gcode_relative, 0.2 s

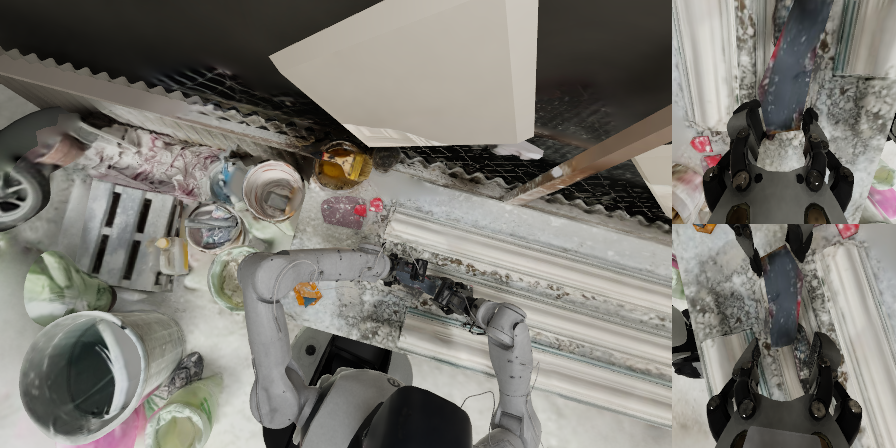R 405 -79 124, 9 71 -70, 99 -12 0, 68. L 409 52 106, 13 -49 -86, -98 -21 -3, 53. Camera 287 221 1438, 14 6 -99, 41 -91 0

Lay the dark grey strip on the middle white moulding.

T1 G91 G1 X0.9 Y13.9 Z-16.6 A-0.3 B0.0 C0.1 S67.9
T2 G91 G1 X0.0 Y0.0 Z0.0 A0.0 B0.0 C0.0 S12.0
